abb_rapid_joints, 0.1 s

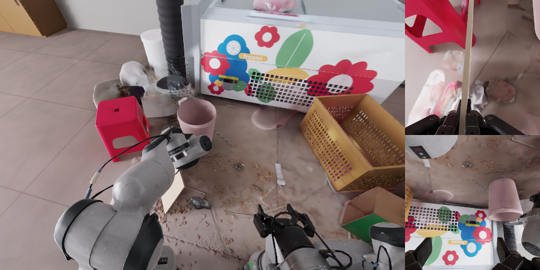R joints 94 -92 21 -156 -41 67 -105, 136 -191 539, 85 -1 -53, 0 100 -1, 89. L joints 4 -9 -25 -140 45 130 -67, 499 200 265, 32 52 -79, 34 -84 -42, 6. Camera -46 35 1117, 64 0 -77, -1 -100 0
T_ROB_R: MoveAbsJ [94.0,-91.6,20.6,-156.0,-41.4,66.6,-105.5], vmax, fine, tool0;
T_ROB_R: g_MoveTo 89.2;
T_ROB_L: MoveAbsJ [4.0,-8.8,-24.9,-139.6,45.2,129.6,-67.1], vmax, fine, tool0;
T_ROB_L: g_MoveTo 6.5;

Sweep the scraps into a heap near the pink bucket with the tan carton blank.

T_ROB_L: MoveAbsJ [2.3,2.7,-27.9,-126.8,43.5,119.7,-73.0], vmax, fine, tool0;
T_ROB_L: g_MoveTo 0.0;
